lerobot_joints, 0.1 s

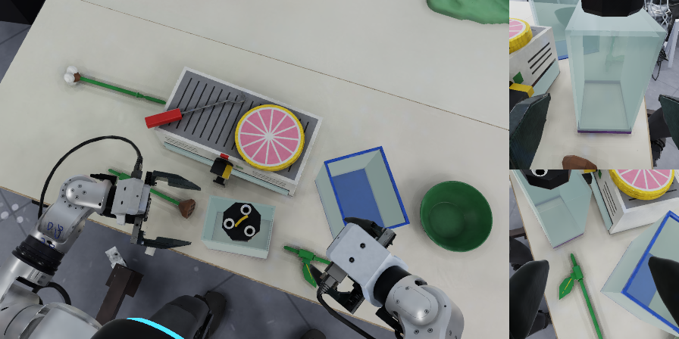R joints -43 -77 7 -35 55 56 49, 245 -93 172, 24 68 -69, 97 -23 11, 75. L joints 5 48 9 -12 -34 1 -69, 206 120 90, 29 -94 -18, -95 -30 -1, 82. Camera 135 -28 827, 24 11 -96, 44 -90 0
{"right_j1.pos": -43.3, "right_j2.pos": -76.8, "right_j3.pos": 6.7, "right_j4.pos": -35.3, "right_j5.pos": 54.5, "right_j6.pos": 56.0, "right_j7.pos": 48.8, "right_grip.pos": 92, "left_j1.pos": 4.9, "left_j2.pos": 48.4, "left_j3.pos": 9.2, "left_j4.pos": -12.4, "left_j5.pos": -34.4, "left_j6.pos": 0.7, "left_j7.pos": -69.2, "left_grip.pos": 100}

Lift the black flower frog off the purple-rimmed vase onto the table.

{"right_j1.pos": -56.5, "right_j2.pos": -70.6, "right_j3.pos": 19.7, "right_j4.pos": -30.1, "right_j5.pos": 50.6, "right_j6.pos": 56.6, "right_j7.pos": 55.0, "right_grip.pos": 92, "left_j1.pos": 4.7, "left_j2.pos": 48.6, "left_j3.pos": 8.2, "left_j4.pos": -13.1, "left_j5.pos": -34.8, "left_j6.pos": 1.7, "left_j7.pos": -69.7, "left_grip.pos": 100}
